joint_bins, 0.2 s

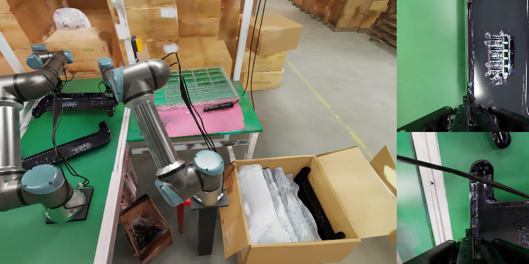R joints 117 -43 69 -129 -91 33, 669 184 842, 21 9 -97, 9 99 11, 4. L joints 99 -31 39 -91 -89 -76, 790 572 844, -12 1 -99, -99 9 12, 4. Camera -503 -207 1670, 71 -8 -70, -11 -99 0

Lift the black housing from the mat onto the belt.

128 131 130 123 128 128 1 128 129 132 123 128 128 0
